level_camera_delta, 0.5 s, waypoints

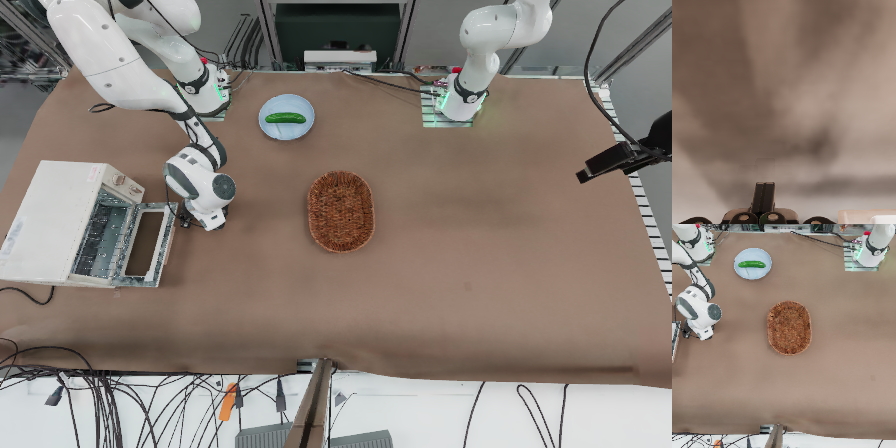R -549 890 335, -71 70 3, -6 -2 -100, 0. Camera 923, 0 95 32, 100 0 0

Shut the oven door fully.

R449426506503499514499
